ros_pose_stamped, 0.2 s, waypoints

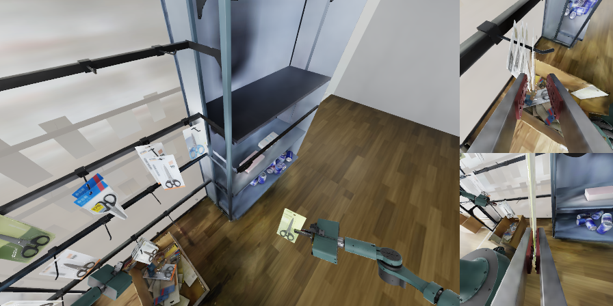R 516 -288 667, 41 78 -46, 82 -54 -20, 2. L 431 492 442, 68 -24 -70, -32 -95 1, 21. Base. Camera 304 0 1383, 68 0 -73, 0 -100 0
right_pose: {position: {x: 0.5160, y: -0.2879, z: 0.6666}, orientation: {x: -0.777, y: -0.358, z: -0.410, w: 0.316}}
right_gripper: {position: 0.0018}
left_pose: {position: {x: 0.4306, y: 0.4924, z: 0.4419}, orientation: {x: 0.909, y: -0.148, z: 0.384, w: 0.069}}
left_gripper: {position: 0.0209}
base: {forward: 0.0000, left: 0.0000, turn_left: 0.000}

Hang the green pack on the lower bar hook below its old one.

right_pose: {position: {x: 0.5157, y: -0.2870, z: 0.6668}, orientation: {x: -0.778, y: -0.354, z: -0.409, w: 0.319}}
right_gripper: {position: 0.0000}
left_pose: {position: {x: 0.4172, y: 0.4810, z: 0.4549}, orientation: {x: 0.912, y: -0.146, z: 0.378, w: 0.070}}
left_gripper: {position: 0.0218}
